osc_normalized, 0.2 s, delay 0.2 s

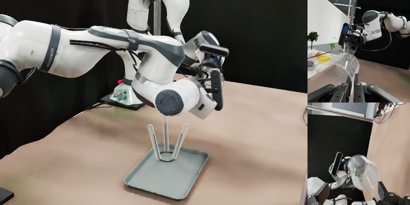R 597 -3 388, -9 98 -18, 19 -16 -97, 88. L 546 137 355, 17 -98 -4, -97 -17 18, 8. Camera 954 -1038 767, -43 82 -38, 88 47 0

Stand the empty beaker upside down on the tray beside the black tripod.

[0.001, -0.001, -0.002, 0.000, 0.000, 0.000, -1.00, -0.003, -0.024, 0.027, -0.045, 0.005, 0.003, 0.99]
